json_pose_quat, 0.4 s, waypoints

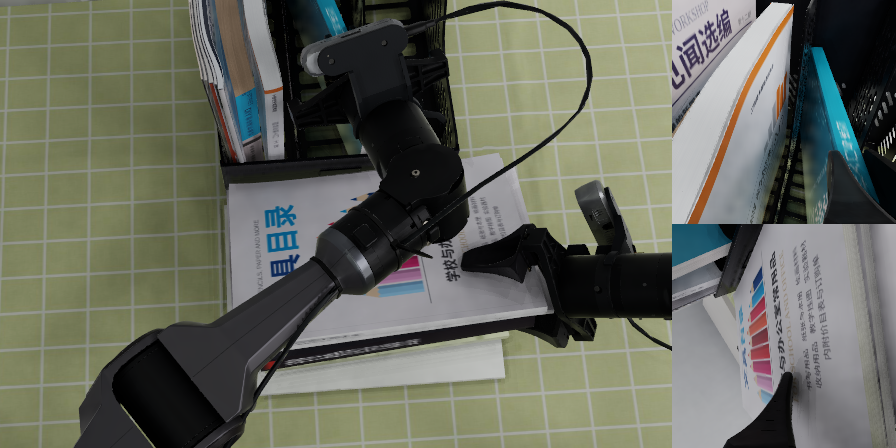R 236 -149 115, 18 80 -56, -48 -43 -77, 76. L 455 -24 211, 86 23 -46, 28 -96 2, 16. Camera 16 18 1071, 29 -2 -96, -8 -100 0
{"right": {"position": [0.236, -0.149, 0.115], "rotation": [0.466, -0.844, 0.264, 0.036], "gripper": 0.076}, "left": {"position": [0.455, -0.024, 0.211], "rotation": [0.062, -0.846, -0.125, -0.515], "gripper": 0.016}}

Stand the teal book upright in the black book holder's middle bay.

{"right": {"position": [0.229, -0.150, 0.097], "rotation": [0.480, -0.848, 0.225, -0.011], "gripper": 0.046}, "left": {"position": [0.453, -0.025, 0.212], "rotation": [0.067, -0.846, -0.120, -0.515], "gripper": 0.038}}
